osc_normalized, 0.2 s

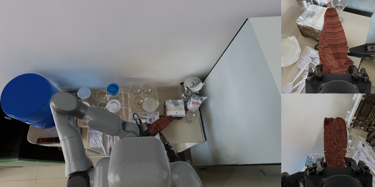R 232 -174 152, 93 36 -8, 1 -25 -97, 57. L 261 -133 125, 20 -50 -84, -93 -37 0, 64. Camera 34 -48 1280, 39 -2 -92, -6 -100 -1

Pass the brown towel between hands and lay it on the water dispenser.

[-0.133, -0.063, 0.013, 0.001, -0.010, 0.004, -0.31, -0.004, 0.010, -0.003, 0.000, 0.004, 0.002, 0.47]
